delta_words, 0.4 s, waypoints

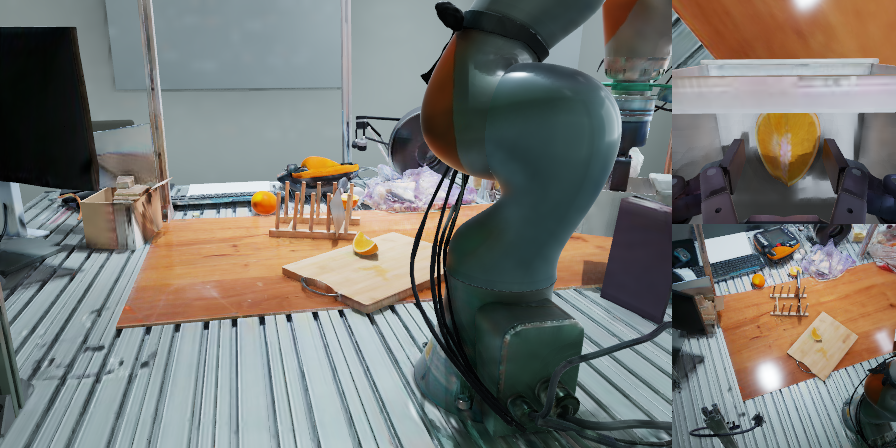R 530 265 986, -1 100 -1, 44 1 90, 68. Camera 407, 0 29 96, 100 0 0

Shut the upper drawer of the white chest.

R right 4 up 64 away 4 tipaway 1 tipright 1 open 1
